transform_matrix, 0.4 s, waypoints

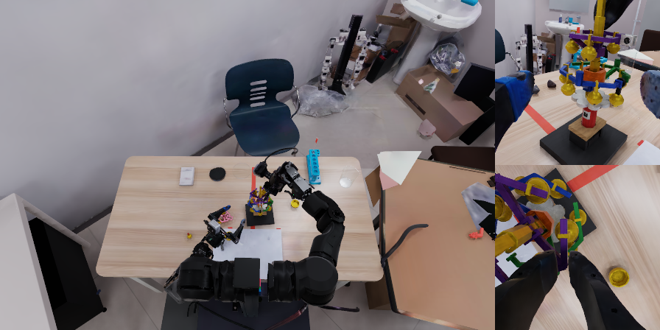R 396 -48 200, 15 30 -94, 86 -51 -3, 5. L 303 77 172, 72 -65 24, -68 -72 9, 80. Camera -139 9 1249, 53 2 -85, 1 -100 -2
right matrix: 0.490 0.859 0.147 0.396 0.807 -0.511 0.296 -0.048 0.329 -0.026 -0.944 0.200; gripper: 0.005
left matrix: -0.120 -0.683 0.720 0.303 0.230 -0.725 -0.649 0.077 0.966 0.088 0.245 0.172; gripper: 0.080

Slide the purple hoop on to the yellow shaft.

right matrix: 0.489 0.855 0.173 0.390 0.800 -0.519 0.300 -0.050 0.346 -0.009 -0.938 0.194; gripper: 0.000
